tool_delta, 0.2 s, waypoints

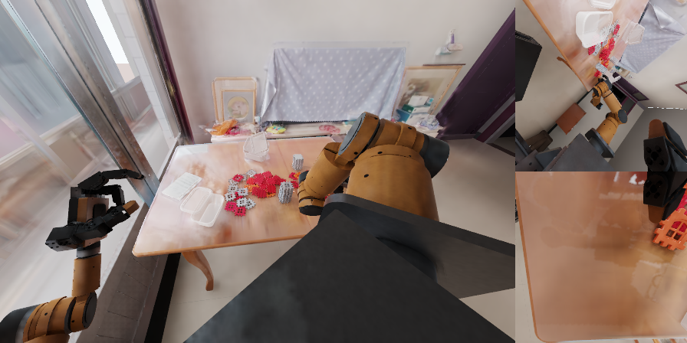R 434 648 609, -3 100 9, -55 6 -84, 70, tips -94 -70 152, -118 -143 155, -93 -161 152, -38 -91 42, -19 -109 35. L -334 351 302, 97 -2 26, -26 -10 96, 69, tips -93 70 152, -117 143 154, -92 160 151, -37 91 42, -18 109 35. Base. Head -38 42. Camera 679, 0 66 75, 100 0 0

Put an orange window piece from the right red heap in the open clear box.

R500501506506502502499t499500500i500499500m499499500r500500500l500500499 L500500501500500500499t500500500i500500500m499501500r500500500l500500499 B500500500 E501500
